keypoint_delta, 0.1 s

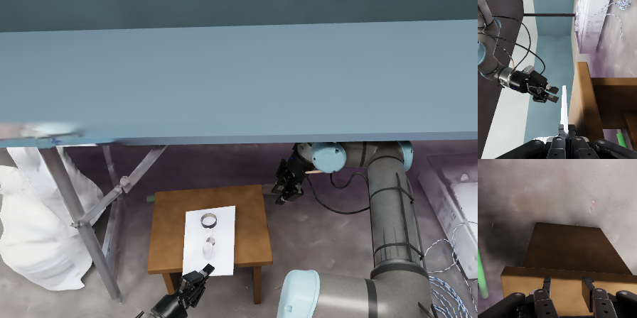R 84 888 752, -45 89 -9, 18 0 -98, 40. L -109 907 522, 62 0 78, 0 100 0, 5. Camera 1233, -2 70 72, 100 3 0

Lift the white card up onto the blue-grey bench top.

R500500500501500496499500505 L501494503502495498503504498
